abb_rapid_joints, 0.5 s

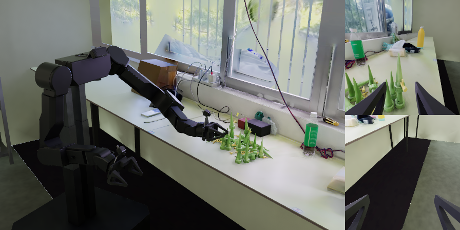R joints 4 4 -2 -105 -6 0 31, 560 -229 47, 94 0 -34, 0 -100 -2, 99. L joints 42 -27 -59 73 55 36 13, 762 212 132, 100 0 6, 0 -100 0, 43. Torso joints 100. Base. Camera 1425 -1320 829, -49 80 -34, 85 53 0
T_ROB_R: MoveAbsJ [3.7,4.3,-1.6,-104.8,-5.6,0.0,31.1], vmax, fine, tool0;
T_ROB_R: g_MoveTo 99.2;
T_ROB_L: MoveAbsJ [42.4,-27.2,-58.9,72.8,55.3,36.5,13.5], vmax, fine, tool0;
T_ROB_L: g_MoveTo 43.1;
Set_torso [100.0];
Set_base [0.0,0.0,0.0];

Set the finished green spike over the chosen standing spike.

T_ROB_L: MoveAbsJ [40.2,-28.4,-57.9,77.1,53.0,38.2,11.6], vmax, fine, tool0;
T_ROB_L: g_MoveTo 44.3;
